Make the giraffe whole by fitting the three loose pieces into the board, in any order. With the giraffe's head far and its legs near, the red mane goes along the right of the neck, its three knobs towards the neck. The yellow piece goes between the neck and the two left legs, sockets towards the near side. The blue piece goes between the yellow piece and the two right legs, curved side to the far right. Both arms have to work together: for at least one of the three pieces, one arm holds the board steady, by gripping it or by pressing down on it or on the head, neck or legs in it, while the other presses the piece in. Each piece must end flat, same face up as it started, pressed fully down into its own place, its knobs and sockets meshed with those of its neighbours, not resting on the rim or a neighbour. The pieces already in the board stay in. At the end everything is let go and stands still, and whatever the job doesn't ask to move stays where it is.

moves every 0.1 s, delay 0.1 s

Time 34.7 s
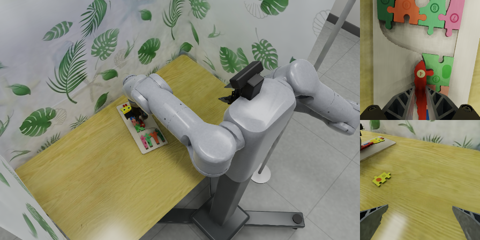C556 R547783482426557536544500590078e650726407 L447807456500600500418500442013e474690404

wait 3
L500501500
L501503499
L501503499
hold
hold
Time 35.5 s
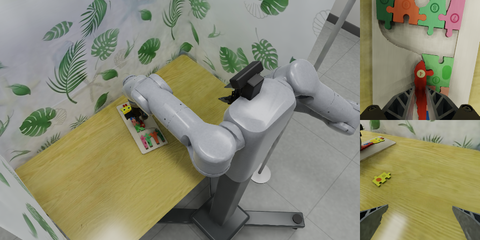C556 R547783482426557536544500590078e650726407 L447808456500600500418500442013e474690404

L500501500
hold
L500502500
hold
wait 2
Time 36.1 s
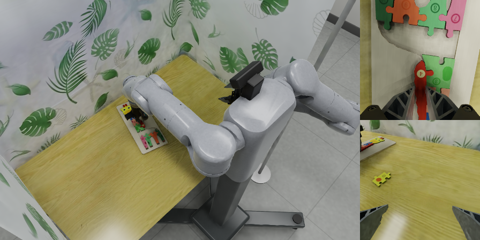C556 R547783482426557536544500590078e650726407 L447808456500600500418500442013e474691404

hold
L499500501
L498500502499501500490
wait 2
L500500500500500500514
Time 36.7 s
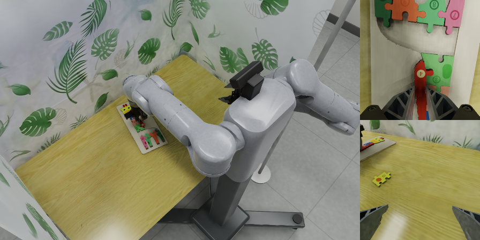C556 R547783482426557536544500590078e650726407 L446808457500600500418500443013e474692404

L500500500500500500508
L500500500500500500505
hold
hold
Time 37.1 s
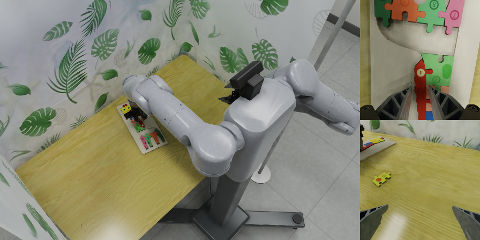C556 R547783482426557536544500590078e650726407 L446808457500600500418500443021e474691404

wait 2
L500497500
L500494500
L500495499500500500479
L500498499500499500479
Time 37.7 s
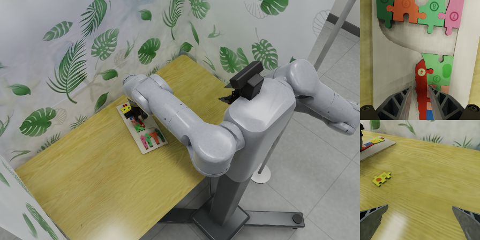C556 R547783482426557536544500590078e650726407 L447807457500600500418500443015e474691404

L500502499500499500492
L499503499
L499504499
L499504500
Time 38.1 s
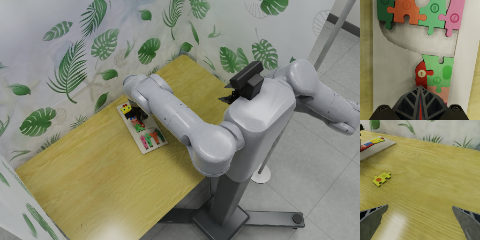C556 R547783482426557536544500590078e650726407 L447808456500600499418500443000e474691404

L499503500
L499502499
L500502498
L500502498
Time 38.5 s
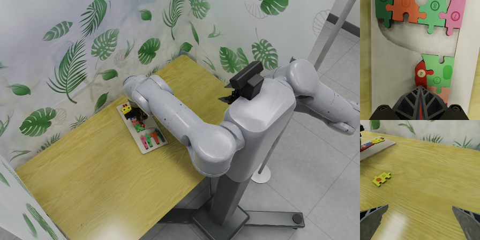C556 R547783482426557536544500590078e650726407 L446808457500600500418500442000e474691404

L500502498
L500502498
L500502498
L500502498
L500502498
L500502498
L500502498
L500502498
L500502498
L500502498
L500502498
L500501499
L500500499
L500494499
L500488498
L503480501501492500540
L507475503501483500540
L516479505500481500540
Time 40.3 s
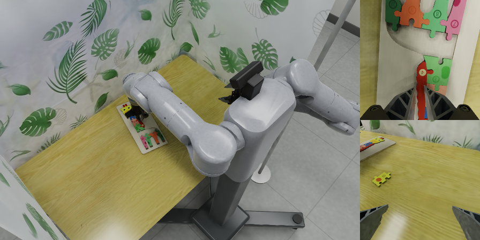C556 R547783482426557536544500590078e650726407 L448802456500600500426500433031e474685404

L522484506500481500529
L528491507500482500516
L528493508500482500506
L529496508500482500500
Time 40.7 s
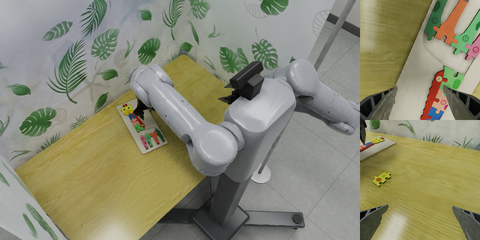C556 R547783482426557536544500590078e650726407 L457798459499600499448499414059e475679405

L529497508500482500500
L530499507500482499500
L530500507500482499500
L530500507500482500500
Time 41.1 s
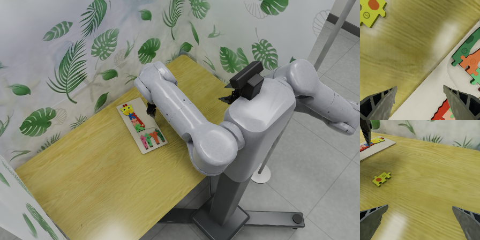C556 R547783482426557536544500590078e650726407 L467797461499600499471499404059e478678407

L531501507500482500500e502504502
L531501507500482499500e501506502
L532501507501481498500
L530501507500481499500
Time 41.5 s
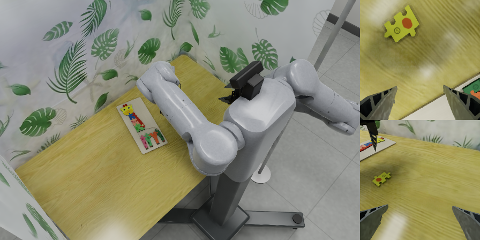C556 R547783482426557536544500590078e650726407 L479797465499600500502500400059e480680408

L531501507500482499500
L519501504500490499500
L517500504500491499500
L518500504500488500500
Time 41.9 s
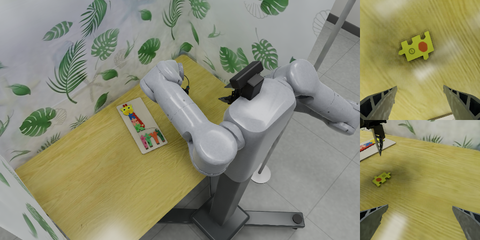C556 R547783482426557536544500590078e650726407 L487798466499600499522500403059e481681410

L520500505500489499500
L512500502500494499500e498506499
L510499503500495500500e497506499
L510499502500493499500
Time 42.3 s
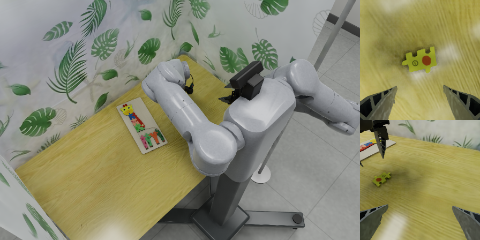C556 R547783482426557536544500590078e650726407 L492798468499600499534500406059e482683410

L511499502500494499500
L508499502500495500500
L509499502500495499500
L509499503501495499500
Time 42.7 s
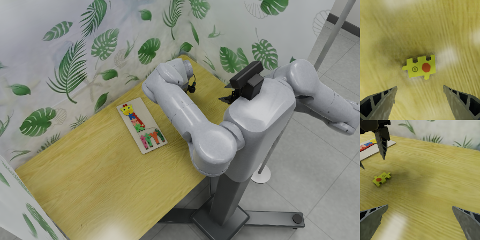C556 R547783482426557536544500590078e650726407 L496798468500600499541499409059e482684411

L508498503501495500500
L506499501500497500500
L504500500
L503500500
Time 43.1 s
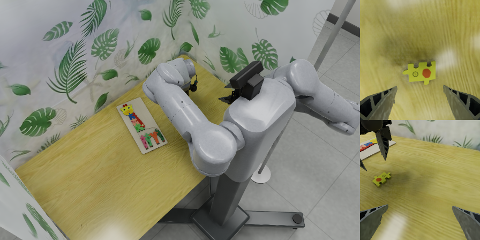C556 R547783482426557536544500590078e650726407 L497797469499600500545500411059e483685411

hold
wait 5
L500510499
L500518499
L499520498499499500500
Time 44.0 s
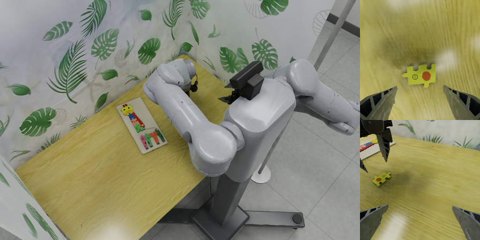C556 R547783482426557536544500590078e650726407 L498800469500600500545500411059e483687411

L499516498
L499512498
L499510499
L498508500e497511498
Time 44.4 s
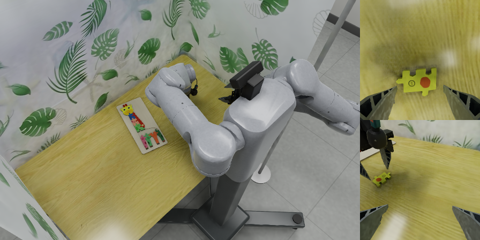C556 R547783482426557536544500590078e650726407 L498806469500600499546499411059e484692411

L498508500e497511497
L500508499
L499507500
L499507500
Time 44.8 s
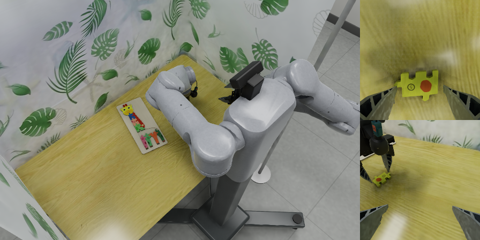C556 R547783482426557536544500590078e650726407 L498808469500600499546500411059e484695411

L499505500
L498503499
L498501500
L498500500
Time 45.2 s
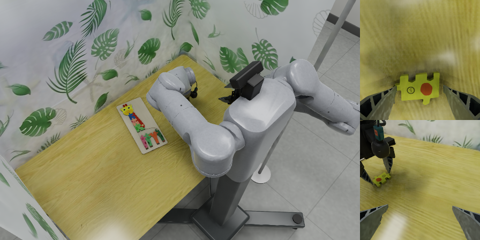C556 R547783482426557536544500590078e650726407 L498810469500600499546499411059e484696411

L498500500
L498500500
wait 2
L499500500500500500475
L499500500500500500475
L500500500500500500486
L500500500500500500489
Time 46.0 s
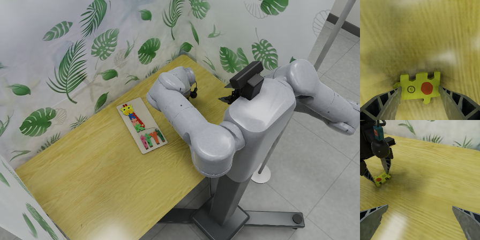C556 R547783482426557536544500590078e650726407 L498810469500600499546499411047e484696411

L500500500500500500489
L500500500500500500489
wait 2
L500494500
L500488500
R488503491500496499460 L495484497500507499490
R476506482499492498460 L490483494500515499490
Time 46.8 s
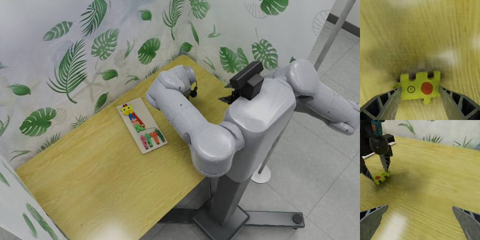C556 R546784481426558535543500591064e649727408 L498806469500600499542499409047e483693411

R480503486499493499460 L490489495500510500490
R480502487500493499460 L488493494500510501490
R475506482500491498467 L485494490500515500490
R480504487500494499485 L486495492500510500490e490493493
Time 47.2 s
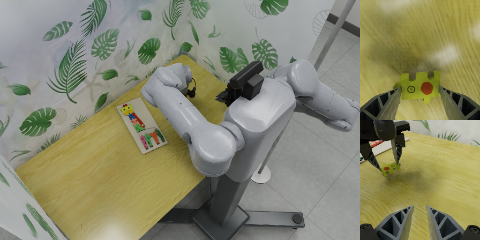C556 R537786473424560525532500595000e648730413 L493802466500600500523500403047e480687409

R480504488500494499500 L485497492500510500490
R476507482500492499500 L486497490500515499490
R481504487500493500500 L488497492500510500490
R481504487500493499500 L486498492500510500490
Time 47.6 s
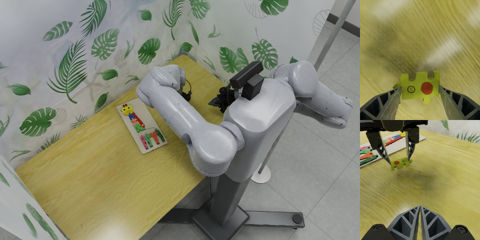C556 R529788468423561518524500597000e645734419 L487801463500600500507500400047e477684407

R476507483500492498500 L484499490500515500490
R481504487500494499500 L486499492499510501490
R481504487500494499500 L487498492500510500490
R476507482500491498500 L484499491500515499490
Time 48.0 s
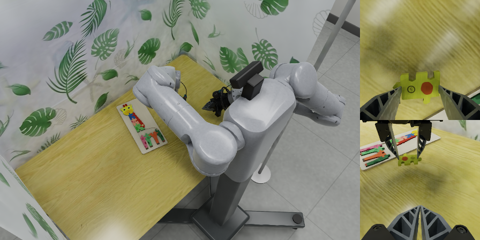C556 R521791462423563511515500599000e641737424 L483801460500600500488500401047e475682405

R481504487500493499500 L486499492500510500490
R480503489501494500500 L486500492500510500490
R475507483501492499500 L484500490500515500490
R481504486500494499500 L486500492500509500490
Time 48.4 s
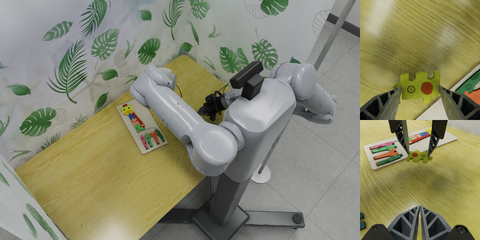C556 R513793455424564503504500600000e636742429 L476800457500600500469500405047e473680403

R480503488500494499500 L488500492500510500490e492499493
R475506483500492498500 L484500490500515500490
R480503487500494500500 L489500493500509499490
R479502488500494500500 L488500492500510500490
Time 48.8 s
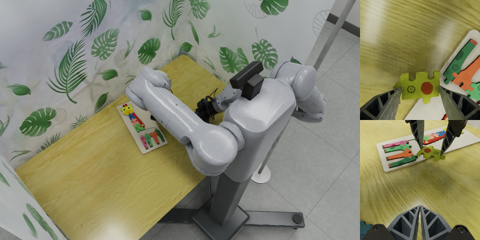C556 R505795449425565496495500600000e629746433 L471800454500600500455500411047e471679401

R476507482500491498500 L484501490500515500490
R480503487501494499500 L487501491499510500490
R479503488501494500500 L487501492500510500490
R475507482500492499500 L484501492500515499490
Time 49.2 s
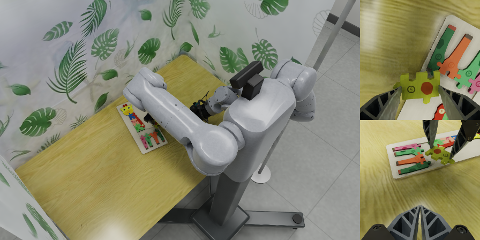C556 R498797443427567489485500599000e621749437 L466801451500600500438500421047e469678399

R481504487500494499500 L487501491499509500490
R479502488501494499500 L486502492500509500490
R475506483501492499500 L484502491501515499490
R480503487500494500500 L487502491500509500490
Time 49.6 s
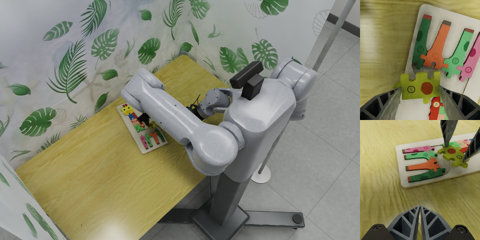C556 R490800437429569483477500597000e614752439 L461801448500600500426500432047e468677397

R482503489500494499500 L488502493500508500490
R481505487501494499500 L489503494500511500490
R479504487501494499500 L487503492500510500490
R487501492500496500500 L494502495500506499490e494504494
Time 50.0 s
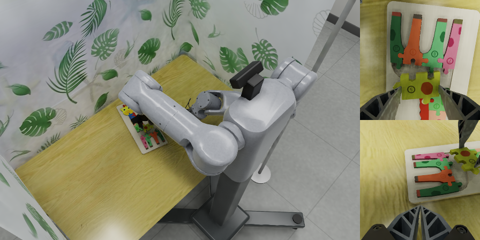C556 R483802432432570477468500595000e605753442 L455802445499600500417500445047e466677396

R490501495500497500500 L495503495500504499490e495505494
R491503493500497499500 L496504497500505499490
R490502493501497500500 L496504497500505500490
R491501494501497500500 L496504497500504500490
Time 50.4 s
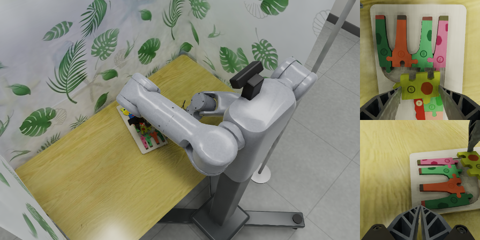C556 R479803429434570474464500593000e600754443 L453803444500600500412500452047e465678394

R493501495 L497504497500503499490
R493501496500498500500 L497503497500503499490
R494502496 L497503497500503500490
R494501496500498499500 L497503497500503500490
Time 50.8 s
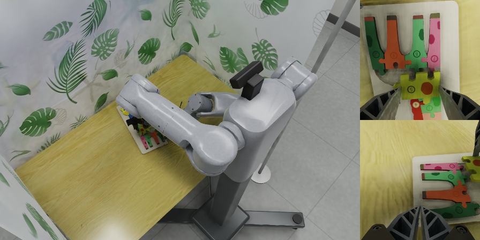C556 R476803427435571472461500592000e596754443 L451804443500600500409500458047e464679394

R495501496 L498503497
R497500499 L499502498
hold
hold
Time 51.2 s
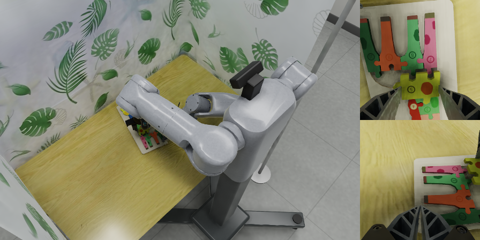C556 R475804426436571471460501592000e594754443 L451805442500600500409500459047e464680393

hold
R499505500 L501503498
R499508500 L500504498
R499509500 L500505499
R499507501 L500504499
R499507500 L500504500
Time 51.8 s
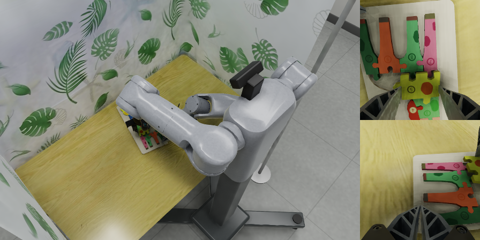C556 R475806426436571471460501592000e594754443 L451806442500600500409500459047e464680393

R499506500 L500504500
R501505500 L501503500
R502505501
R502504501
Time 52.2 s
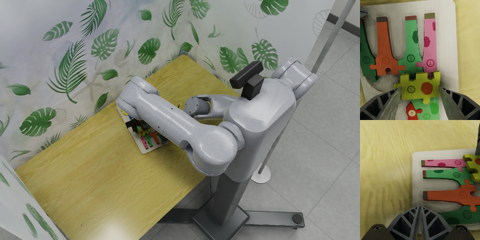C556 R475808426435571471460500591000e594755443 L451807442500600500409500459047e464681394

R502503501
R502502501
R502502501
R501502500
R501502500
R501502500
R501502500
R501502500
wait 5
L500501500
hold
L500501500
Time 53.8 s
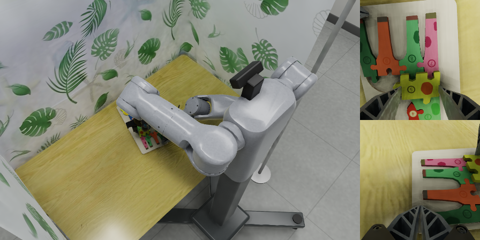C556 R475809426435571471460500591000e594755443 L451807442500600500409500459047e464682394

L499501501
hold
L500502500
L500502499
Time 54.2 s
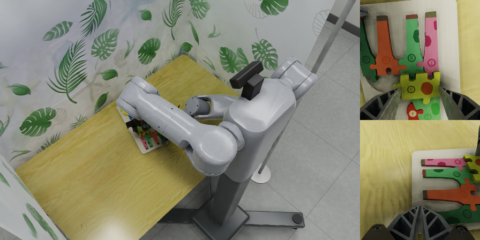C556 R475809426435571471460500591000e594755443 L451808442500600500409500459047e464682394

L500502499
L500502499
L500502499
L500502499
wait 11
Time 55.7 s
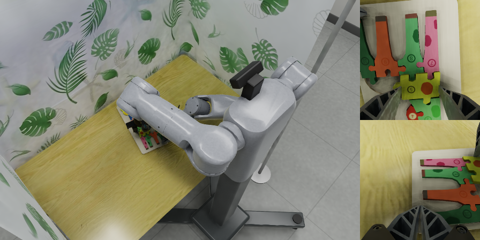C556 R475809426435571471460500591000e594755442 L451808442500600500409500459047e464682394

hold
L499500501
L499501501
L500503501
L501502500499500500514
L501501500499500500508
